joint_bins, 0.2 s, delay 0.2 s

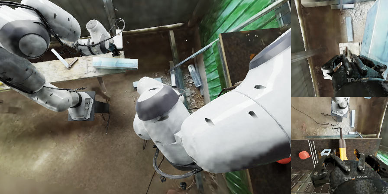R joints -29 -34 -34 -104 -22 72 19, 36 -667 546, -6 3 -100, 99 11 -5, 78. L joints -28 20 -8 -143 -36 169 -96, 400 9 14, 1 -22 -98, -100 -7 0, 19. Camera -90 -208 936, 13 -1 -99, -1 -100 1

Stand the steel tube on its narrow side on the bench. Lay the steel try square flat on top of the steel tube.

126 124 142 115 129 124 145 226 124 115 134 125 137 119 119 57
